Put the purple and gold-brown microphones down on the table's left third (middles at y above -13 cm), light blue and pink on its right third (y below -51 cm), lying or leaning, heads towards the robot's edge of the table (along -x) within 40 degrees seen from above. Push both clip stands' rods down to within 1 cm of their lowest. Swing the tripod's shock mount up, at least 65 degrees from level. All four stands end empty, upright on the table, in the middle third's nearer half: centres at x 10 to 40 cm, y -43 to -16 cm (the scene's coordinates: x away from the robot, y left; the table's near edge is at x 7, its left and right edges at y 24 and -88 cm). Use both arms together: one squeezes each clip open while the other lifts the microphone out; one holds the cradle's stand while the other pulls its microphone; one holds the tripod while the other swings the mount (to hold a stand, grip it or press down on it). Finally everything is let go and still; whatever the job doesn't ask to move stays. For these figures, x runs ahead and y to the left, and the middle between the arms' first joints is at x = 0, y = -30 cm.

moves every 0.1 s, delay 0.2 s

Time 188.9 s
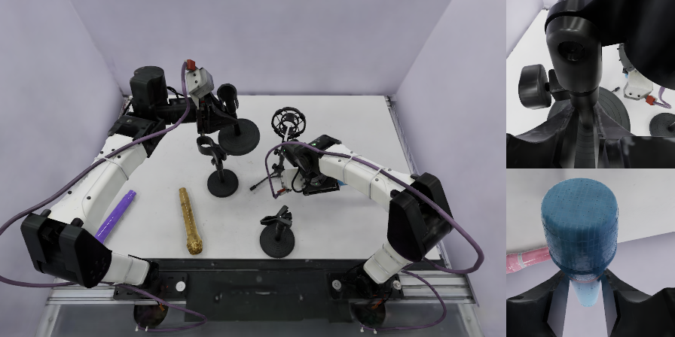C559 R565682347539589523486481597033 L493624359596515523524500403015

R508519463451456485490 L503509429510513499490
R498515457450456489490 L499519438511514499490
R493513453450457492490 L498526444512515500490
R492514449451459493490 L495530454513514499490
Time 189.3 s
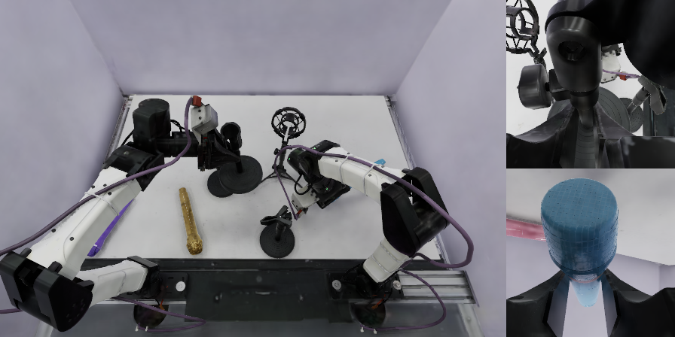C559 R570688344548587510452517586033 L494634337597520513515490402015

R493515447452461494490 L493532461514513499490
R490529458464468496490 L492530473518512497490
R487541471475475500490 L491526482522511495490
R498545481485486498490 L493531487521511494490
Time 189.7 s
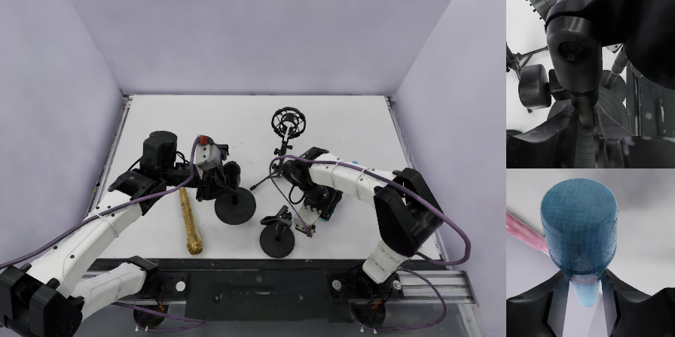C559 R563692336547588498425541551033 L491654325596528505509486401015

R507544490493493497490 L495536490519511493490
R512533491495497495490 L498536491518510492490
R514524489495498495490 L500535491516511492490
R513507490495498495490 L504524495516509492490
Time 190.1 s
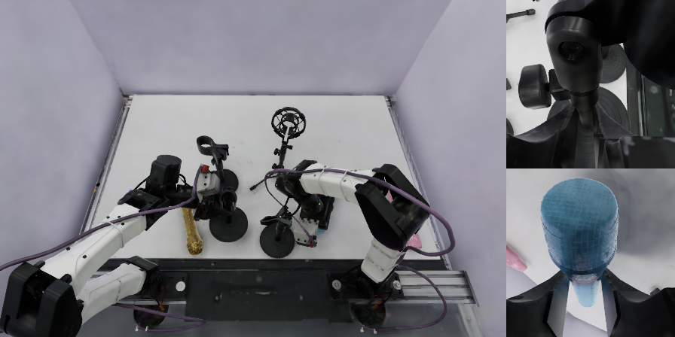C559 R560705333547588494418546535033 L487674319594534501505487401015

R512497488494499495490 L507512499516508491490
R511497487494498496490 L510497503517507490490
R511497487494498496490 L508498503513505492490
R511497487494498496490 L506500500510504494490
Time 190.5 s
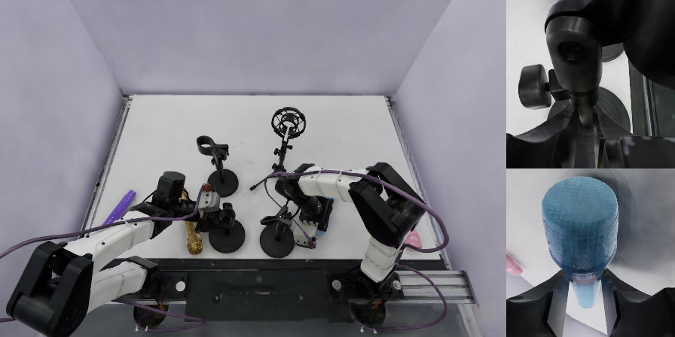C559 R560707333547588495418546534033 L485688316594534498502489401016

R511497487494498496490 L503504498507503496490
R511497487494498496490 L502506496505502497490
R511497487494499496490 L501508494503502498490
R510498488495499496490 L500504494
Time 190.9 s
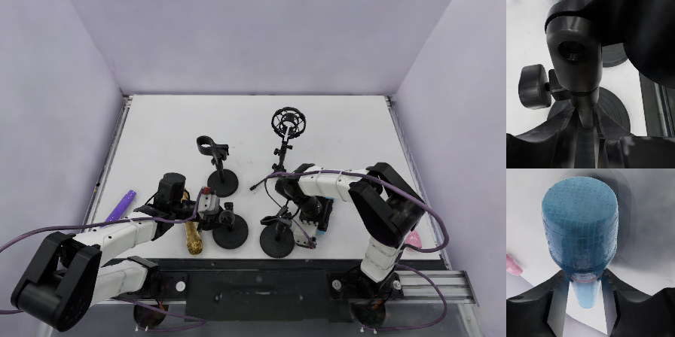C559 R560707333548588495418546534033 L487689318595530498499497400016

R509498489495500496490 L499500494
R506498492497500497490 L499500493
R504498495 L499500493
R501499498 L499500493
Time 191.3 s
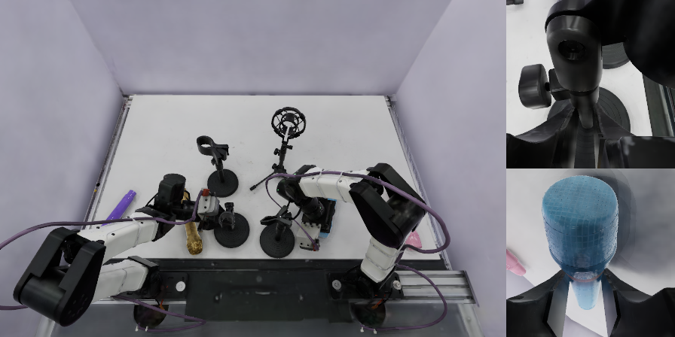C559 R563707331550586493419550531033 L487690318596528498498499400016

L499500493
L499500493
R499500502 L499500493
R499500502 L499500494
